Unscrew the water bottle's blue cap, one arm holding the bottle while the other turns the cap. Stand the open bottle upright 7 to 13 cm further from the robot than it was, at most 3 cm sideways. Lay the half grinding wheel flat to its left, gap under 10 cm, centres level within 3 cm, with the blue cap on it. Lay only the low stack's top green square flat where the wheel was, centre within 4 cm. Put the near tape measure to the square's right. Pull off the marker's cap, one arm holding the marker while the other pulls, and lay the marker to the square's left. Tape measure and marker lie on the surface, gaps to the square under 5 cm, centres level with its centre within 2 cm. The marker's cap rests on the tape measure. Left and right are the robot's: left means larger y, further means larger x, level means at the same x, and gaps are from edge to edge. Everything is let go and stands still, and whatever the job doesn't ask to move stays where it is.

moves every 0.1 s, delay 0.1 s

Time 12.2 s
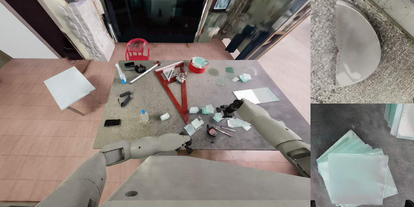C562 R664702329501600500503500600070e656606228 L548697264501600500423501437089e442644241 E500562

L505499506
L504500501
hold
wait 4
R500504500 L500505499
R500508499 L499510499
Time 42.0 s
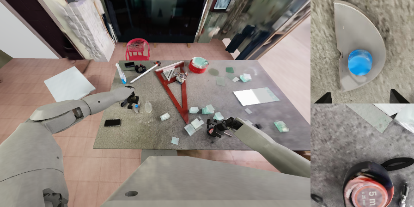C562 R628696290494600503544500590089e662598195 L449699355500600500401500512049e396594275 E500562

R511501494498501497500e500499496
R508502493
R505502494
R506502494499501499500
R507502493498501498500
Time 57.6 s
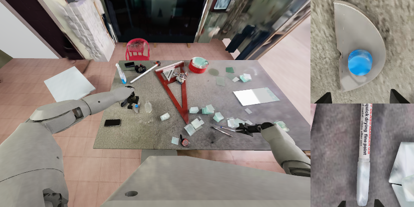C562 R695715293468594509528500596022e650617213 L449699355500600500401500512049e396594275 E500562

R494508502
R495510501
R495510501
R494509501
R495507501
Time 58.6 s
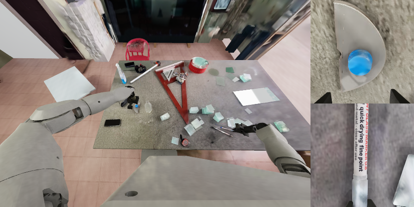C562 R693721294468594509528500596011e647619216 L449699355500600500401500512049e396594275 E500562

R498502500500500500489
R498502500500500500489
R498502500
R498502499
R498502500
R499502500
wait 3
R502495499
R505489498
R515482493
R524478488
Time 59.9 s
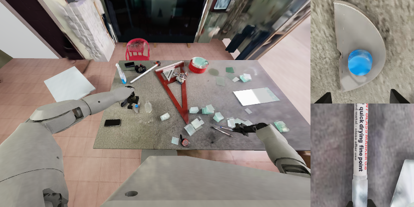C562 R692720294467594510528500596011e648619214 L449699355500600500401500512049e396594275 E500562

R516473490
R505478494
R491481492
R491487491
R490487490
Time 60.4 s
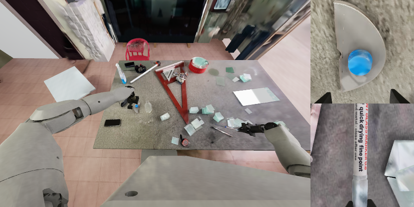C562 R695709292468594511529498596011e652615207 L449699355500600500401500512049e396594275 E500562

R484484490 L501500494499499499500
R476478493 L502499488498497499500
R469485490 L503498476495493497500
R466493489 L504497468494490496500
R464497490 L504498463493489495500
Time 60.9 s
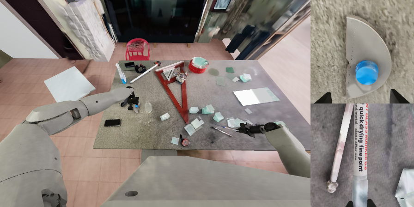C562 R684702289468594511529499596011e652612195 L451698349503600496400503506049e393594273 E500562

R462499492 L504499462493490496500
R463499493 L506498464492489496500
R465498493e497497483 L510497465492489495500
R465497494e497497484 L514497468493489495500
R465498493 L516497468493488495500
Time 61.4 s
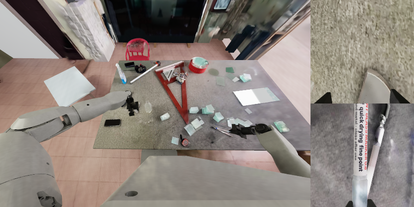C562 R665701287468594510529499596011e649613185 L455696332514598484402511485049e387593266 E500562

R463498494 L519498469492488495495
R463499494 L522498470492489495495
R463499493 L525498474492489495500
R463499494 L528498475492489495500
R463498494 L529499478493489495500e503514492
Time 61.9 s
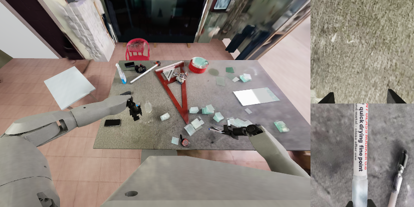C562 R647700285468594510529499596011e646614178 L467694318527593475409517463045e385594261 E500562

R463498495 L531500480493489495500e505516492
R464498495 L533502478492490495500
R464498495 L535503477491491495500
R464498495 L537500480492490495500
R463498494 L536499483493490495500
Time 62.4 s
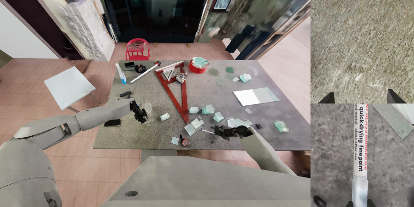C562 R629699283468594510529499596011e642616174 L481693309540587470419518444045e387600259 E500562

R463498495e497501495 L536499483493490495495
R464498495500498501490e497501497 L536500482493490495495
R465497495 L536499481493490495500
R467497496 L536499481493491495500
R465497497 L536499482493490495500e511520490
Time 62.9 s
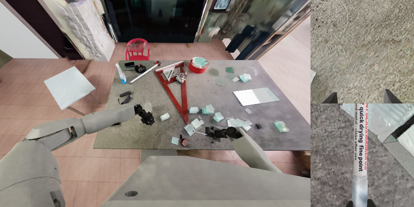C562 R610699280467594510527500596011e639618171 L498692301553579469433516428040e390605257 E500562

R463497496 L536499482493490495500e512522488
R463496497 L537501478492490495500
R464495500 L535502476491491495500
R464496500 L536500479492490494500
R465496499 L536498482493490495500
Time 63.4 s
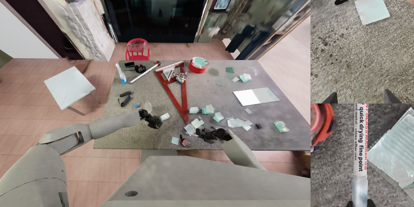C562 R592698277467594509527501596011e634621170 L515691293565570471449512415040e395614253 E500562

R465496499 L535498482493490495495
R469496499 L532499482493491495495
R479497501 L523500486495494497500
R484497501e499503505 L518500489496496498500
R485498501e500503506 L517499492496495498500
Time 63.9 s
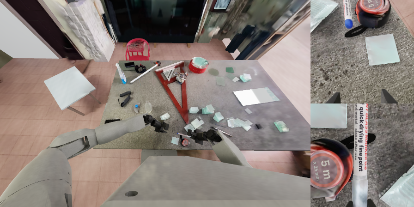C562 R576698275467594509527501596011e629625170 L528691286573563474463506407035e400620249 E500562

R487497501 L517498493497495497500e508512490
R490498501 L515499492497497498500e508511490
R492498501 L512501490497498499500
R494498501 L509501493
R494498501 L508499496499498498500
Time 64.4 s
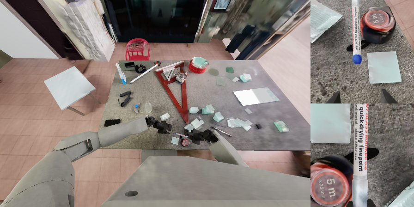C562 R571697275467594509527500596011e628626171 L534690284577560477469503405035e402624246 E500562

R495499501 L508499497498497498500
R493499500 L508500494498498499500
R493499500 L509500494498498499500
R496499501 L507499497
R499499502 L504500498
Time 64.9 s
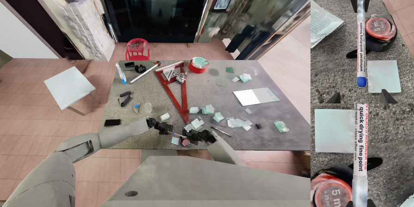C562 R567697274467594509527500596011e627627171 L537690283579558478472501404035e403625245 E500562

R501499502 L502500499
hold
hold
hold
hold
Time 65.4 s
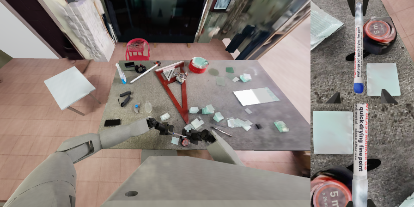C562 R567697275467594509527500596011e627628171 L538690282579557478473501404035e404626244 E500562

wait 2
L504504499
L509506498
L515509496
L517512496
L515513495
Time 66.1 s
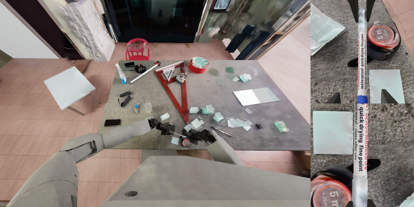C562 R567697275467594509527500596011e627628171 L542691282580557479473501404035e407628245 E500562

L514511494
L510508496
L507506497
L503504498
Re496502498 L500503499
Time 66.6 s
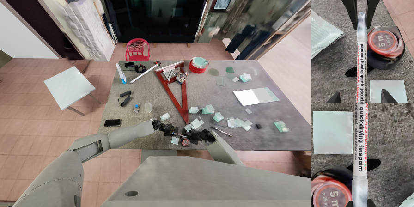C562 R567697275467594509527500596011e626628171 L547695281580556478473501404035e412631245 E500562

Re496502498 L499502499500501501466
L499502499500501501466
L499501500501500500481
L500501500501500500491
L500501500500500500491
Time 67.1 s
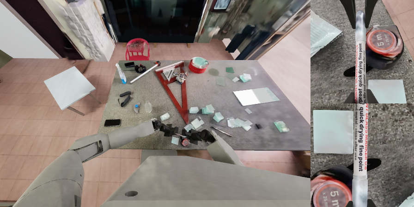C562 R567697275468594509527500596011e626628171 L547695280579557478473501404010e412631245 E500562

L499500501500500500491
R502500499
R505500499
R510500498
R514500496
R516501495 L498501500
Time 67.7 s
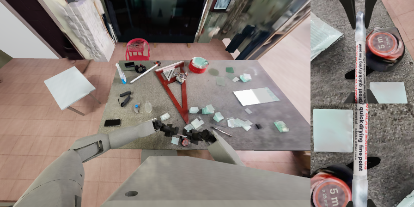C562 R568696275466594509527500596011e626627170 L548695280580556478473501404010e412631245 E500562

R517502495 L497503501
R516502496 L496504502
R517502497499500497490 L495505503
R518503498500500496490 L494505503
R519503498500500496490 L493505504
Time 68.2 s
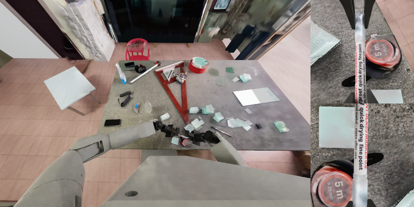C562 R570695273463593509526501596011e628625168 L550694279581554477472501404010e413632245 E500562

R520504497500500496490 L491506504
R521504498499501496490 L490507505500499503491
R511502498 L495503502
R503501498 L503498499
R502501498 L506496498
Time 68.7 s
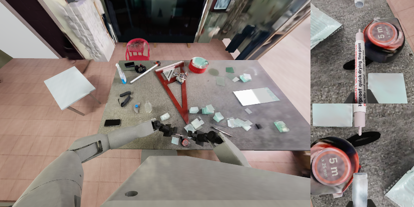C562 R577696273467594509528500596011e629623167 L546697281579558479474500403010e411631245 E500562

R502501499 L505496498
R502501499 L504497499
hold
hold
hold
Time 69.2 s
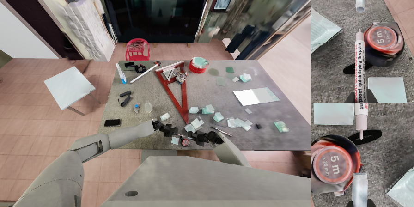C562 R577697272467594509527501596011e630623167 L547696280579557478473500404010e412631245 E500562

hold
R499503498 L495503499
R497505496 L490506499
R493510492 L479513498
R490515489 L469520497
R487518486 L463525496
R487518485 L462526495
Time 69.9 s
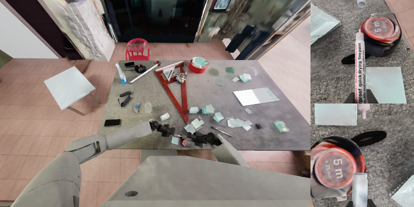C562 R576700270468594510527500596011e629623166 L541700280580556478473501404010e409630243 E500562

R489516488 L464524494
R491516490 L466523494
R494511494 L477515495
R496508497 L480514496
R498506499 L480513497
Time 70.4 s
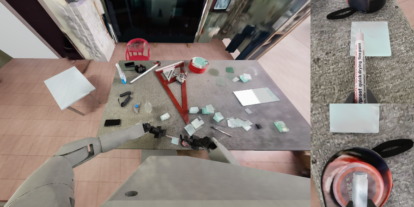C562 R572707265467594509527500596011e625624163 L526709279579557479474501404010e402627239 E500562

R498506499 L480513496e494499489
R497504499 L485511496e496500491
R498506500 L489512495
R498507500 L492511497
R498507500 L493510499
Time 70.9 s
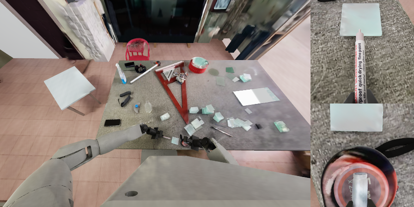C562 R572709264468594509527500596011e624624163 L520714277579557478473500404010e401627236 E500562

R497504501 L495510499
R498503502 L498508498
R499502502 L500508497
R498502501 L501508497
R498502501 L500507497
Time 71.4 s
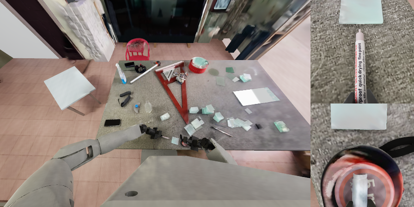C562 R572711264468594508527501596011e624625162 L519718278579557478473500404010e401627236 E500562

R498501502 L500506497
R498501501501500500540 L500505498500500500514
R498501501501500500540 L500503498500500500510
R498501500500500500540e503500502 L500501498500500500508
R498501500500500500540e503500503 L500501498
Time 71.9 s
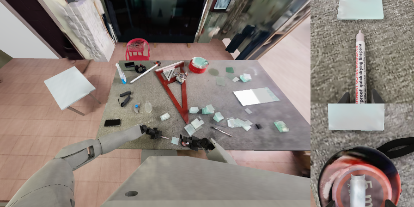C562 R572711264468594509527500596046e623625162 L519719278579557478473500404019e402628236 E500562

R500500501500500500537 L500502498
R502500502500500499523 L499502498
R502500501500500500507 L500501498
hold
hold
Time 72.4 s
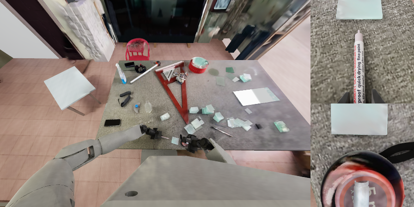C562 R571712264467594509527500596089e624625163 L519720277579557478473500404019e402628236 E500562

hold
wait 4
R499506501 L499494500
R498511502 L498488500
R496516503 L495475502
R493518503 L490468503
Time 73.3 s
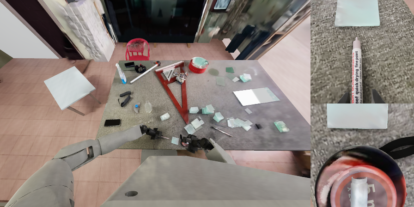C562 R572715264468594509527500596089e624626164 L519717276579557478473501404019e401627236 E500562

R494512502 L491477504
R496504499 L490477507
R496501495 L492470505
R496500496 L495475503
R496499494 L493485506
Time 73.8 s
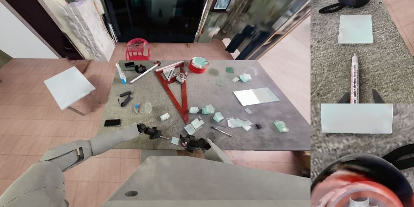C562 R570719265468594509527500596089e622627164 L517703276579557478472501404019e394622235 E500562

R496500492 L493488504
R496500492 L496491502
R497500493 L497496502e498500496
R498492498 L498499504
R500485500 L498500502
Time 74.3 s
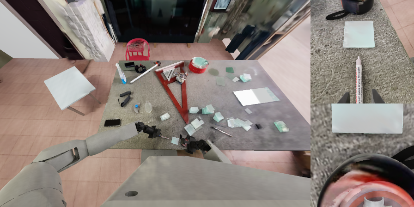C562 R570719262468594510527500596089e622626163 L515698278580557479473501404019e392619235 E500562

R501474500 L499502498
R503467500 L499502498
R502471498
R500476497
R499478497
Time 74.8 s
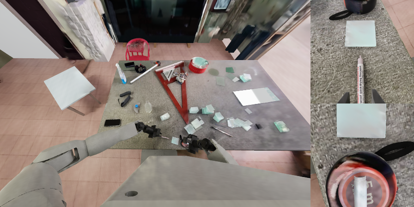C562 R570706263467594510527499596089e625623161 L515698278579557478473501404019e392620234 E500562

R501481497e513491500
R501484498e512492502
R502487498
R501491499
R499493498
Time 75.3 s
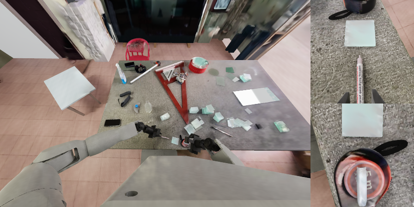C562 R570698263467594510527499596089e630620161 L515698278579557478473501404019e392620234 E500562

R500493498
R500492498
R500492498
R500492498
R500495498
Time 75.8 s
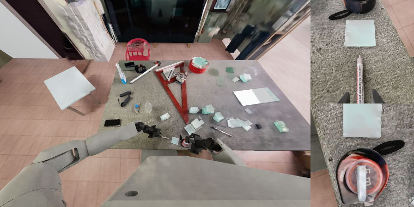C562 R570695263467594510527499596089e631619161 L515698278579557478473501404019e392620234 E500562

R500498498
R499500498
R499500498
hold
hold
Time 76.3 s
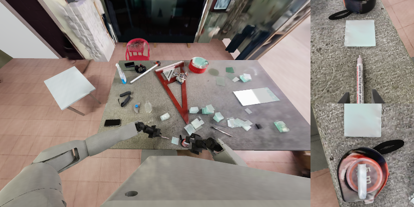C562 R571694263467594510527500596089e631618161 L515698278579557478473501404019e392620234 E500562

hold
hold
hold
hold
hold
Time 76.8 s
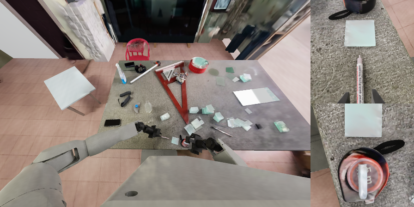C562 R571694263467594509527500596089e631618161 L515698278579557478473501404019e392620234 E500562

hold
hold
hold
hold
hold
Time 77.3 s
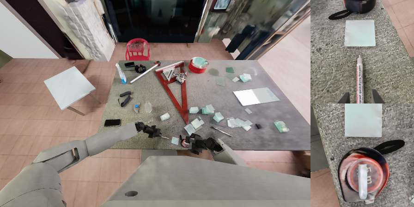C562 R571694263467594509527500596089e631618161 L515698278579557478473501404019e392620234 E500562

done
